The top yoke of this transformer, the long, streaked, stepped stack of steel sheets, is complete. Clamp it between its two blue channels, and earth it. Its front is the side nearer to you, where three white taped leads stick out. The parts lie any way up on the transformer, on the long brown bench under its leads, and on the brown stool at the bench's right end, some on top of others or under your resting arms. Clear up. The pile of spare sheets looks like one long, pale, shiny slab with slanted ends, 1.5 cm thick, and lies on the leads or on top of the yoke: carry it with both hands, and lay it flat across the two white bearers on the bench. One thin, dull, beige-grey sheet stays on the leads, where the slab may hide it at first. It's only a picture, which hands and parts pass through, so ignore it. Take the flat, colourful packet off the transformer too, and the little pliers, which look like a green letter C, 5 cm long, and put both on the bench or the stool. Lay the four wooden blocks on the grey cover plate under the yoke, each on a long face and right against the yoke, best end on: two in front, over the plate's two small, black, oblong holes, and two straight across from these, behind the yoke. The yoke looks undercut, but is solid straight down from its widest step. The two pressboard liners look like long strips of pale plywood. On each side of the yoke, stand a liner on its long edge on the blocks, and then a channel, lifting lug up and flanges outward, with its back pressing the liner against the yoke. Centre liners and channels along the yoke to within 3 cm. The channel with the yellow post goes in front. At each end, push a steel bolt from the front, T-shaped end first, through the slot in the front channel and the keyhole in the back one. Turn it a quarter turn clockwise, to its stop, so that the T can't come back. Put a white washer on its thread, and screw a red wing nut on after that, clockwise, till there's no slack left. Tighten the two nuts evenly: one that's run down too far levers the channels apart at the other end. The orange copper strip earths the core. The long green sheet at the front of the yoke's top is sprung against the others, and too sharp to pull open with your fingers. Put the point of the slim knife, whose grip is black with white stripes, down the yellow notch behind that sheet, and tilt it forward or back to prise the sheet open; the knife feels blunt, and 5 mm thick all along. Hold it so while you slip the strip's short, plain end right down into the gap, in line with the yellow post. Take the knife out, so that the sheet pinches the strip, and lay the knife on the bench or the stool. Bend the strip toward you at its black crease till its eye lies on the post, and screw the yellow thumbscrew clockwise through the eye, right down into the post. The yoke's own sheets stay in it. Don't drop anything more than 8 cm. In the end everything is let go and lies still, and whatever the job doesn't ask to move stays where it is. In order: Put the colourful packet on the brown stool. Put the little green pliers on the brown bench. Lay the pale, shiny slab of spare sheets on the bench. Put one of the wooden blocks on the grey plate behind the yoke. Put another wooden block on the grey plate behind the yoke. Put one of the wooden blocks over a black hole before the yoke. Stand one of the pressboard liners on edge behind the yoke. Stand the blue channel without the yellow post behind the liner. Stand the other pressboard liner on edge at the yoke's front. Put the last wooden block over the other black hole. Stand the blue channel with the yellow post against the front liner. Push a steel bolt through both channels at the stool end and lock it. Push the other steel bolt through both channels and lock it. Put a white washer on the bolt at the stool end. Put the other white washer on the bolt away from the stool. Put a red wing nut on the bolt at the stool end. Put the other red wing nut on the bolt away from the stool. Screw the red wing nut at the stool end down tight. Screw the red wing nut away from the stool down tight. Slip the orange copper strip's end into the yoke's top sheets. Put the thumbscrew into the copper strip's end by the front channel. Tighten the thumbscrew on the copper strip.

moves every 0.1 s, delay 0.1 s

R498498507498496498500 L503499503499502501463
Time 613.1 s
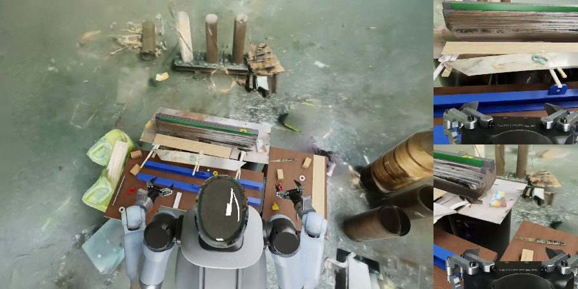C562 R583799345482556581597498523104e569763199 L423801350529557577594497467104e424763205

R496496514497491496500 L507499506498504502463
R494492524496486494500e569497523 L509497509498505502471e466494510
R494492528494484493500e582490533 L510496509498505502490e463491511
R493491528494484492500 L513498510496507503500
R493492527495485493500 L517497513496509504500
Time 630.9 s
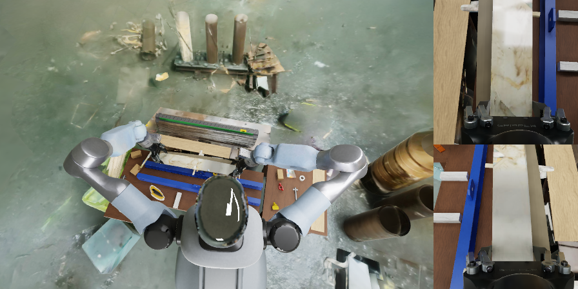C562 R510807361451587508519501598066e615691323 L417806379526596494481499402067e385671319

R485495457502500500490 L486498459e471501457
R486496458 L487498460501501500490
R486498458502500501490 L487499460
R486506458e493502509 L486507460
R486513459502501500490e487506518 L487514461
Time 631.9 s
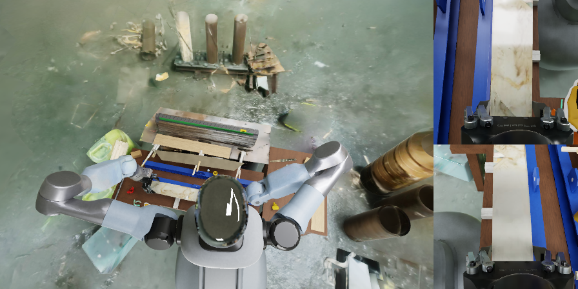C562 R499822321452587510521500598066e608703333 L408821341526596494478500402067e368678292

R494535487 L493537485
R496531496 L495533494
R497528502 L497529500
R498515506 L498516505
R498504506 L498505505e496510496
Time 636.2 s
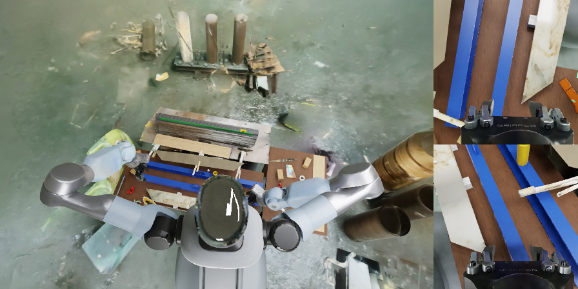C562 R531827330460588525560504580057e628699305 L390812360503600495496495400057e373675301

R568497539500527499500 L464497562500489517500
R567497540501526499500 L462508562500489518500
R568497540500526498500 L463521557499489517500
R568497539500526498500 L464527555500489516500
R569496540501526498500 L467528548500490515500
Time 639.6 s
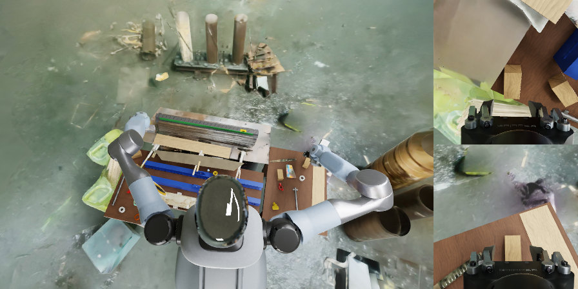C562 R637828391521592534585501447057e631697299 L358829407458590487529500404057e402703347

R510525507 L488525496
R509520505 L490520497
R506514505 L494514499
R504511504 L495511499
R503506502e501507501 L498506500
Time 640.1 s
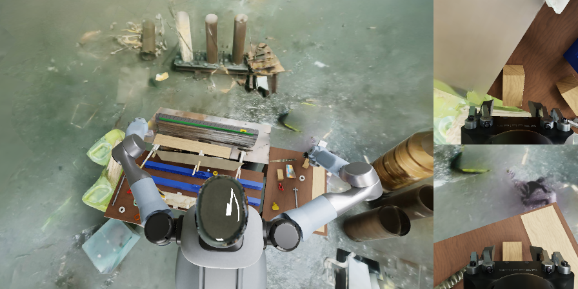C562 R640838395521592533585500447057e627701308 L353839405458590487529500404057e402712348

R502503500e502505497 L500502500
R501501499500499500460 L501500501500500499460
R501501498500499500460 L501500501500500499460
R501500499500500500460 L501500500500500499460
R501500499500500500469 L502501500500500499469
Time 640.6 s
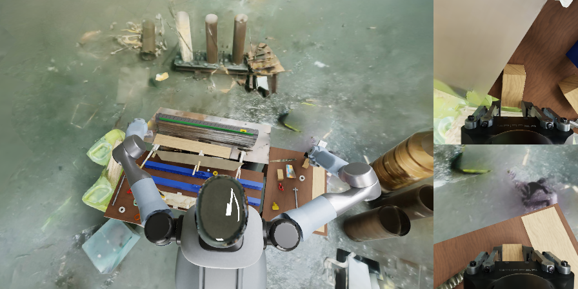C562 R640839395521592534585500448031e628703308 L352840405458590487529500404032e402713348

R501500499500500500469 L502501500500500499469
R501500499500500500469 L502501500500500499469
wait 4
R500488499 L501489499
R499477500 L501477499
R484466516501499500490 L498455501
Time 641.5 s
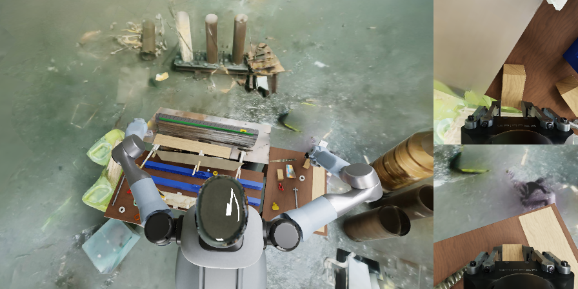C562 R641837394521592533585499448031e628701307 L353838405460591487529499404032e401711347

R469461530501497500490 L497441502
R455461543502496501490 L497431503
R452463547503496500490e489492520 L498429502
R451466546502495499490e487495522 L497427501
R450468546502495500490 L498427501
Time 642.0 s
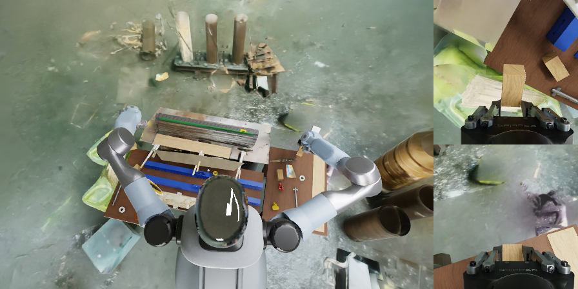C562 R625819410521591536587499451031e624695312 L353809405460591487529499404032e398690341

R452468546502495500490 L500428502501501501490e495461479
R455467546502496499490 L502428504501503501490e497464479
R456465547503496499490e480500526 L518436513502511500490
R454464548503496500490e480504526 L529441521502518502490
R452470543502497500490 L544461525502525502490
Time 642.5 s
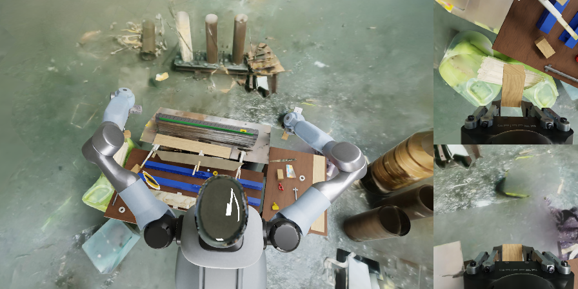C562 R601803431519590540591500458031e614692325 L357775408458590492519500402032e398671332

R448472542502496499490 L550477528503529502490
R442476536502495499490 L554491528502531502490
R439480530503496499490e476512524 L554496529502531502490
R434488522502495500490e478519522 L554499529502531502490
R428495516502495501490 L554499528502531502490
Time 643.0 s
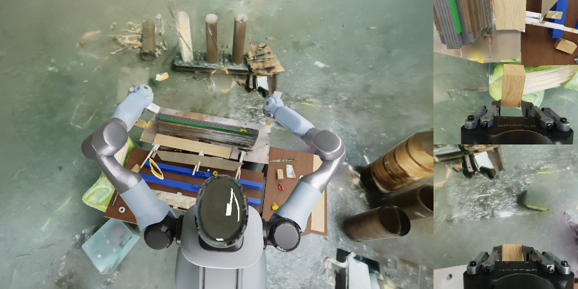C562 R572790448517588545594500465031e599694338 L381767424457588518467503406032e404661329

R428498511502495500490 L554498529502531502490
R426499508502494499490e470516521 L553498529502530502490
R428500507502495499490e470522520 L553498529502530502490
R426502507502495501490 L553500529502530502490e505505507
R432501507502495500490 L553500528502530502490e504507509
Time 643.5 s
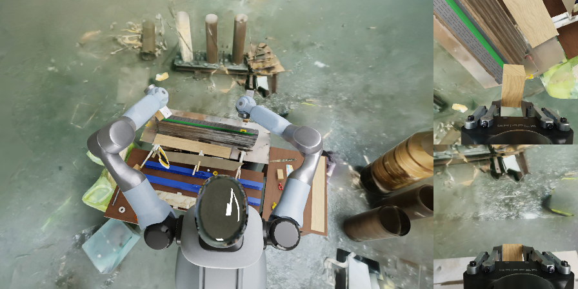C562 R537789452514586550596500474031e584701348 L408767441471586542421504438032e409660331

R440500507502496499490e465520515 L553500529502530502490
R460512507498497501490e472528512 L552499530503530502490
R474526505493499503490 L552499531503529502490
R496531507493501502490 L551500530502529502490
R498530505493501502490 L551501532502530502490
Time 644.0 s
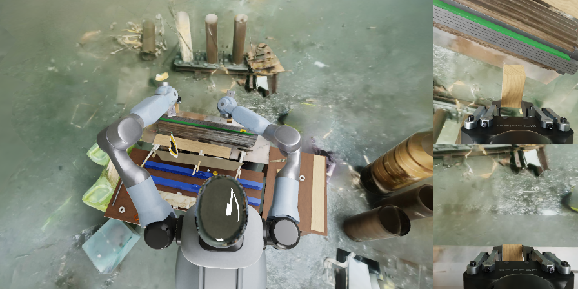C562 R515795454510587548598499480031e569710354 L435767456496584555401502489032e414664338

R502530502494501502490e489526502 L539522527502523501490
R500528501496501501490e491525501 L528543521502516501490
R499529498497501502490 L514558509500508501490
R497526498497500501490 L504557504499502501490
R498518496 L499545504496500502490
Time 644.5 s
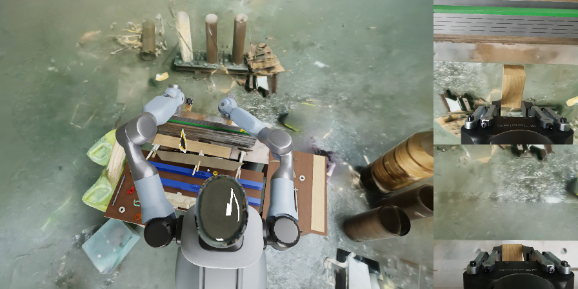C562 R515808455509591540598500479031e563719354 L451784466512583555402500521032e421677348

R497511494 L499536505494501502490
R497505493 L499528508494500502490e512529513
R497504492 L496527507495500502490
R497503495 L500526505497500501490
R497502497 L499525503497500501490
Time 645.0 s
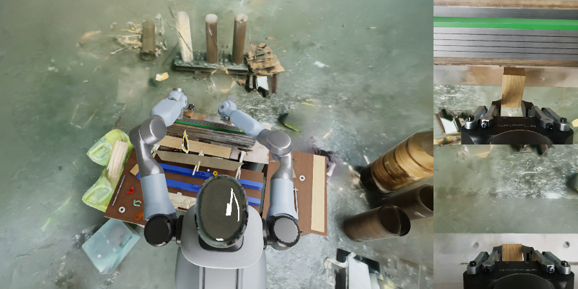C562 R514812453509591540598500479031e563721354 L450802467510588546402500521032e426692355

R498502498 L499524501
R498502498 L499522502498500501490
R498502498 L498515499
R498502498 L498508497
R498502498 L496502496
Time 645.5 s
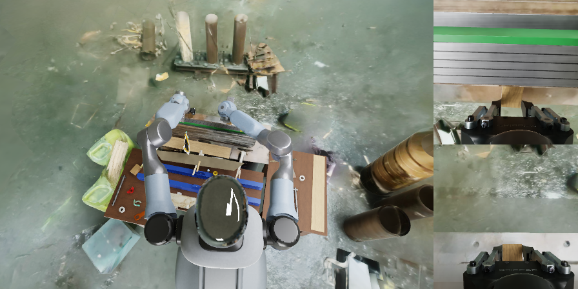C562 R514812452509591540598500479031e564721354 L451813466510590542402501521032e429700357

R498501498 L496500494
R498501498 L497498497
R499501499 L497500497
R498501499 L497502498
R498501499 L497502498
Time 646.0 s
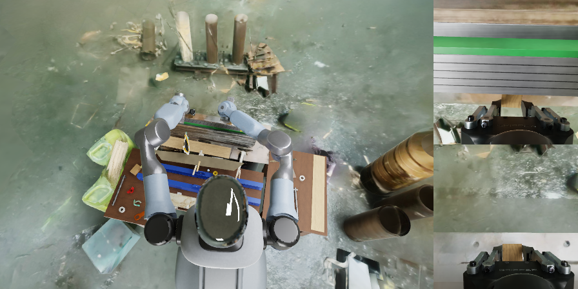C562 R514812452509591540598500479031e564722354 L451813465510590543402501521032e428699357

R498501499 L497501498
R498501499 L497501498
R499501499 L497502498
R499501499 L497502498
R499501499 L497501498
R499501499 L497501498
R499501499 L497502498
R499501499 L497502498
R499501499 L497501498
R499501499 L497501498
R499501499 L497502498
R499501499500500501514 L497501498499500501514
R499501499500500501512 L497501498499500501512
R499501499499500500510 L497501498500500501510
R501498501
R500486499 L497489496
R500474496 L495476494
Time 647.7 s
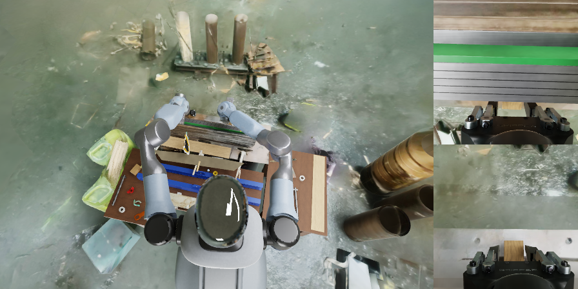C562 R514813451509592538598499479042e564721354 L450813464509590542402500521042e427697356

R498461495503500500500 L495465493
R498457493505500500500 L496462491503500500500
R497453490508499499500 L496457490506500499500
R496449489510499498500e525484493 L496453488509500498500
R508448478507498499514e536482487 L497446483508499494484
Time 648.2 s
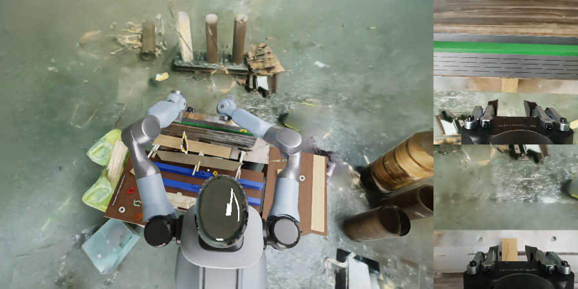C562 R514795446511589544598499478042e573713352 L449796460510587547402500520042e419683350

R520450467503497501514 L498442478506498490484
R537457461501498500510 L497437474504495485488
R538465455500497500500 L499436469503494482500
R541481450499496501500 L498449462504493477500
R544489449499495501500 L499462456505491473500
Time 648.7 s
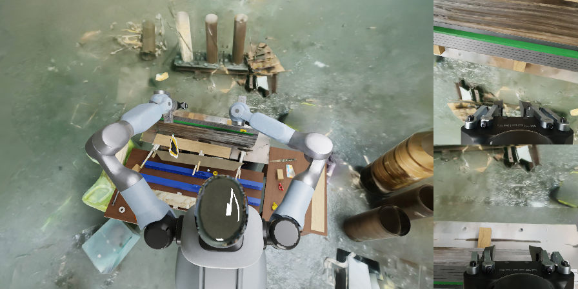C562 R529777428509588547598499482055e597705341 L448767448525578557403522513027e399668330

R544496447498495500500e551485451 L497483449503491471500
R543496447498496500500e546483447 L499493448503491471500e434541443
R545496447499496500500 L498500449503491471500e439554441
R546497447499496501500 L500500449503491471500
R545498447498496501500 L500500452504491472500
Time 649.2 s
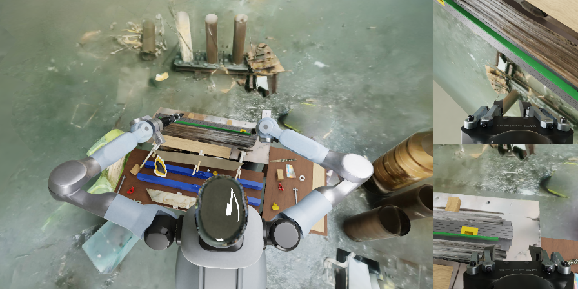C562 R554776402505590543599499489055e622702316 L446759425548553570425566501027e369685300

R545498448498497500500e529501429 L500503454503492473500
R543509451499497500500e523506428 L500508457503493475500
R542519453499497500500 L500509461503492476500
R531525463 L500524459503492474500
R520524476499499501500 L499538457503491473500
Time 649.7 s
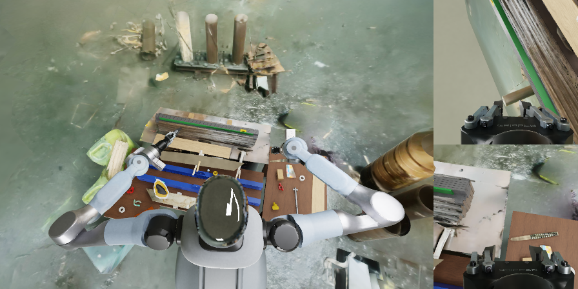C562 R577781378503592540600499495055e636706283 L445763404554523581461592500027e360726267

R515536480 L497560464500493480500
R518547480499500500500 L499569473499495486500
R516559478 L496571484500496490500
R516564481498499501500 L497572487500496491500
R515561482 L497563490499497493500
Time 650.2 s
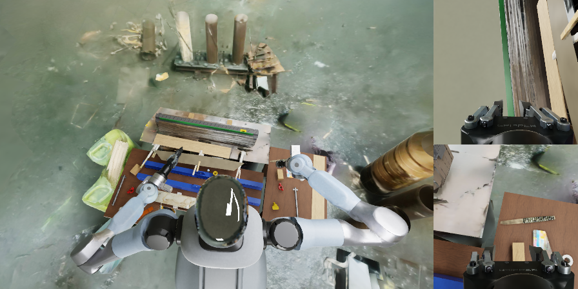C562 R585803369501592539600500498055e638711270 L445790389550503586490600503027e370751250

R516553485 L498555491499498494500
R511536490 L498536495500498497500e519525495
R509524493 L499526496500498498500e514518496
R507516498 L500516498
R506515498 L500516498500500499500
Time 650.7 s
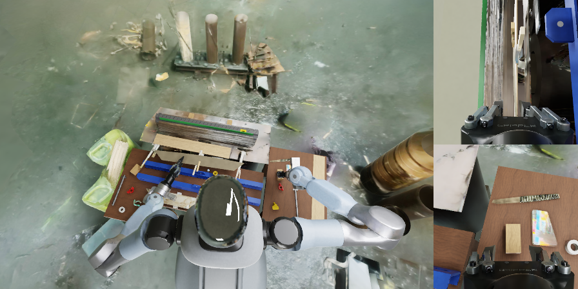C562 R590824363500593538600500498055e638712269 L444810386547499588498600503027e380764248

R504508500 L500510499
R503502502 L501504500
R503499503
R503499503 L502500500
R503499503 L502500500
R503499503 L502500500
R503499503
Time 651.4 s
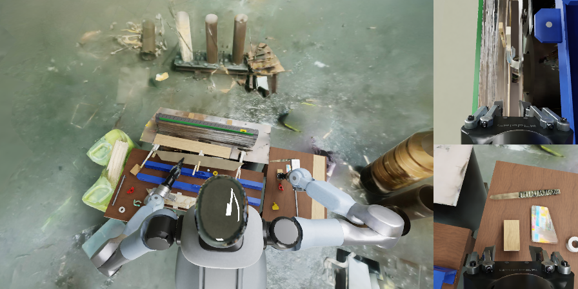C562 R591827362500593537600500498055e638712270 L444813385547498588499600502027e381766248

R502499502
R501499501
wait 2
R500509505 L505499509
R500518509 L511499518
R501528509 L515497525499500500500
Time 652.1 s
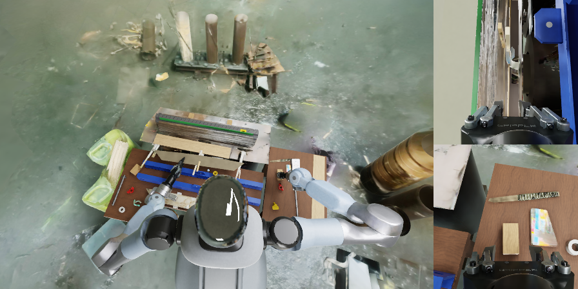C562 R591828365500592539600500498055e638712273 L445813388547498588499600502027e382768249

R503531509 L516497527
R503527508 L513496524499499500500
R503522506 L511497519
R502516504 L508498513
R501513503e497497518 L506499511
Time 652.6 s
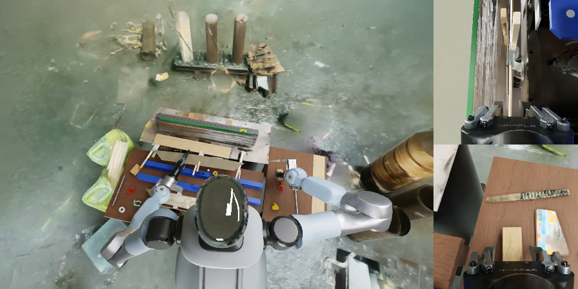C562 R591840369500592538600500498055e636714284 L451812399547500589499600500027e386774256

R501507502e498496513 L503500506
R501502501 L501500502
R501500501500499500460 L500501500499500500474
R500500500500499500460 L500501500499500500474
R501500500500500500460 L500500500499501500484
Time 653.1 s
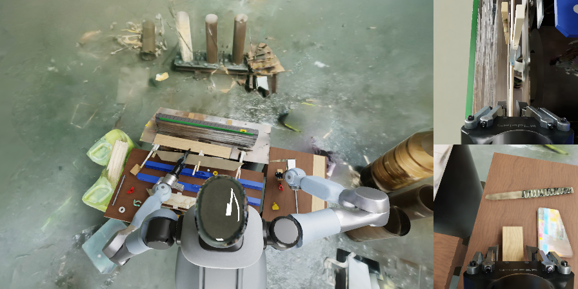C562 R591843370500592538600500499038e636713288 L452812401546500589499600500010e387775258

R501500500500500500469
R500500500500500500469
R500500500500500500469
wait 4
R501491500 L499488498
R501481500 L499476496
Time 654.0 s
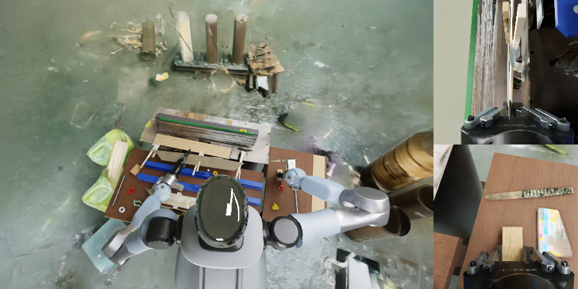C562 R591842370500593538600500499032e636713287 L452812401547502588499600499003e385774258

R495465503 L500459497500499501498
R489455505 L502450499498499501498
R482446508501501500490 L506435505495500501498
R479442509 L508428509493501502498
R474440511 L512423512493501502498
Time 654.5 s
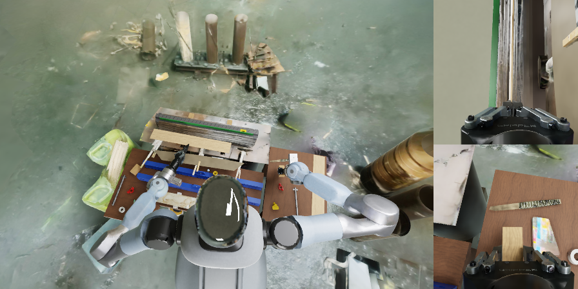C562 R589823370502593537600499497032e637710280 L452792401546510588497599490003e378765258

R475441511502500501490 L513428514492501503498e488487526
R467448513501501501490 L514440518489501503498
R460453516501501500490 L514450522488500504498
R451464519501501499490 L514463524487500505498
R447474520502502500490e482472560 L516472524486500504498
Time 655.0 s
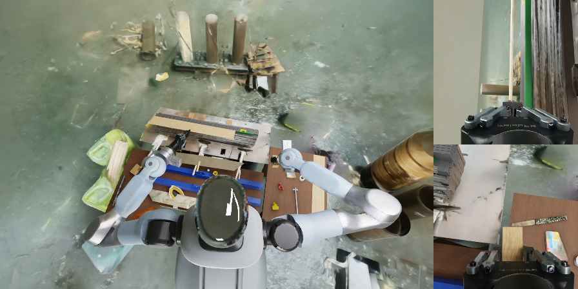C562 R573798375503593537600500493032e635705288 L458767409545534582492594466003e373759276

R443487519501501500490e474473566 L515479527484499504498
R445494519500502499490 L516483529483500504498
R444499520500503499490 L518486533481500505498
R444500520500503500490 L518490536478499505498
R444501520500503500490 L520492538476499506498
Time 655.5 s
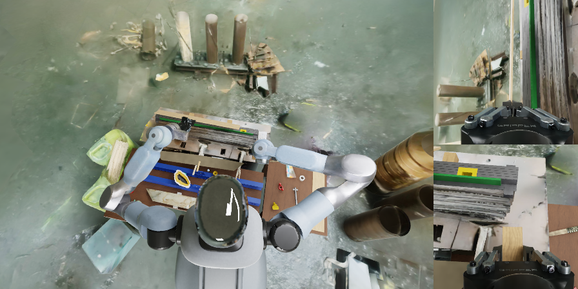C562 R544793384505593538599500488032e619696319 L466762421542564564484575435003e382756312

R444500521500503500490 L519495539475498506498
R443504520500503500490e453513547 L518501537476498506498e543448562
R444507521500503500490e452520542 L516507535478498506498e536437550
R449518518500503501490 L510517532480498506498
R455525516500503501490 L508524529481498506498
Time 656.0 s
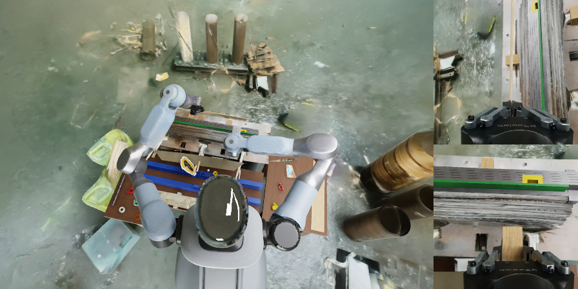C562 R516795393507592538598500483032e595699342 L476763436536588531479540411003e403736345

R468531512 L506540524483498505498e546466525
R475531510499502500490e473533515 L504549523485497506498
R487528507e485533508 L501552518488497505498
R491525503 L503548512490498503498
R498520503 L497536506494498502498
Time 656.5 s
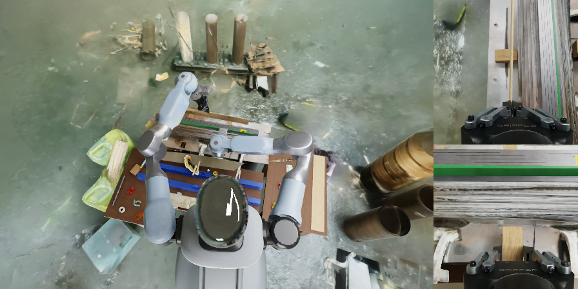C562 R502809397508593537598500480032e581711350 L481784446529595507477514404003e425724357

R499519502 L496528501497497501498e506501501
R500515503e498515500 L496522498e492502499
R500510504e499513500 L493520496
R500505504 L496513495
R501502506 L499510495
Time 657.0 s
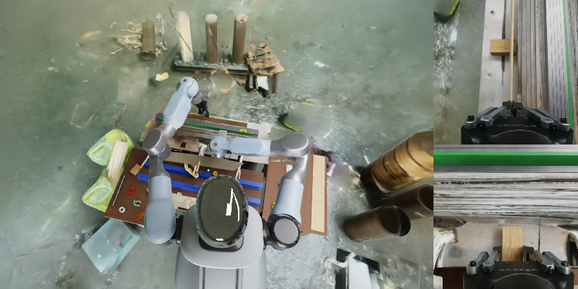C562 R502815399508593537598500479032e580717350 L480795446528596504479510403003e429725358

R500501504 L500505498
L500504499e498497500
L499503499e498496500
L497503500
L497503500
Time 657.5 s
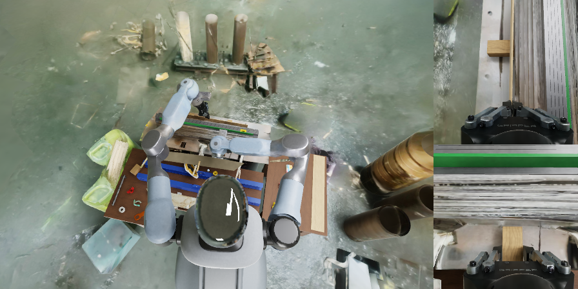C562 R503816400508593537598500480032e580717350 L481796445529596504479510403003e428725357

L497503501
L497503501
L497503500
L497503500
L498503500
L498503500
L498503500
L498503500
L498503500
L498503500
L498503500
R500499502501500500514 L498502500500500501514
R500499502501500500512 L498502500500500501508
R500499501501500500510 L499502500500500500505
hold
R499489497 L497491500
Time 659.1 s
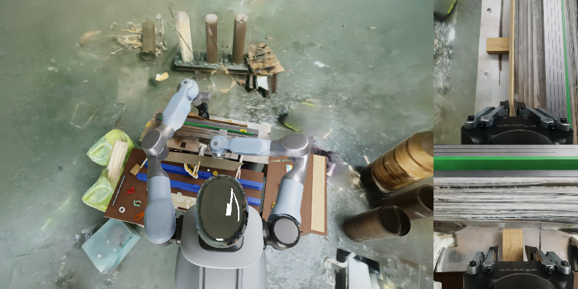C562 R503816401508592537598500479042e580716350 L480797445528596504479510403010e427724357

R499478495 L495481500
R507468488500500500540 L494469501e491478501
R516466482499499500540 L496463501e492474501
R536484474499499500535 L490467488502507503540
R550502469499499501516 L490473472503513503540
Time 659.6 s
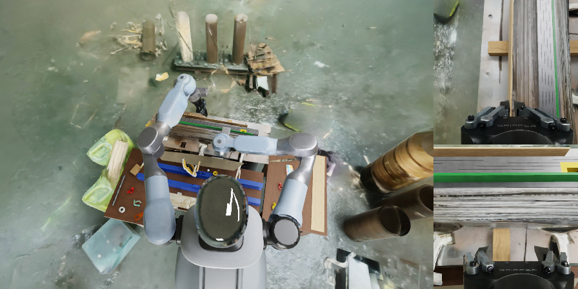C562 R508804397508592537598500478077e588711347 L477786443528596503478510403014e422718356

R559514463497500500506 L491489453504521504540
R557513463497499500500 L492502441505527505534e448491480
R556512463 L493510432505531505523e450490477
R557512464498499501500 L490511429505531506512
R555512463 L490512430505531506500
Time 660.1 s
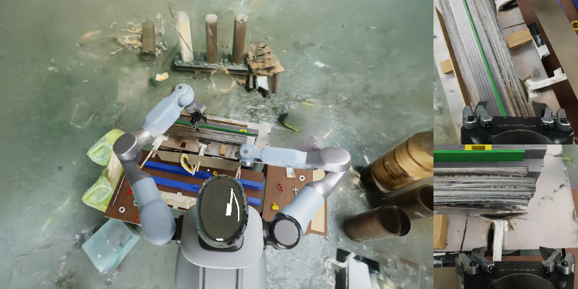C562 R539809383508593535598500478087e614710327 L472785418521598500441513420070e401714347

R557511465498500500500 L492515430505531505500
R556511464497500500500 L492520431505530505500e468493476
R556511465 L491524431505530505500e472492477
R556512465498500501500 L490527432504529506500
R556512465497500501500 L491529434504528505500
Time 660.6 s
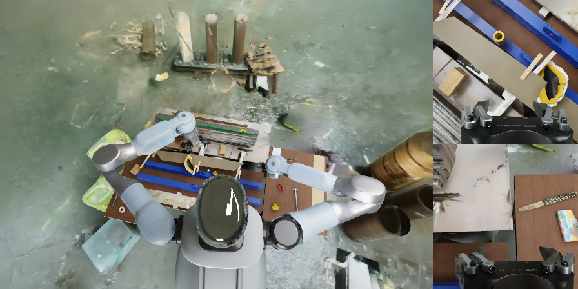C562 R570815368508594533598500478087e633710295 L467795385510599501408510462072e384713334

R557511466 L492533434504528505500
R557511467498500501500 L491534433503527505500
R557512467 L494529440502524504500e489502487
R559512469498502500500 L495525448501521503500e492501490
R559513467498502501500 L495517464501515502500
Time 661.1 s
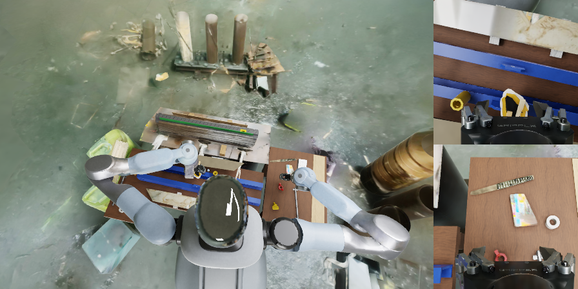C562 R600820354506595530598500480087e637712260 L463810356502600506400502507072e377715326

R560513467498501501500 L497512474500509501500
R561513467497502500500 L498508482501507501500
R559512469 L499507484500506501500
R553510471 L500504489500504500500e501493502
R547510473498501500500 L500501496e502490503
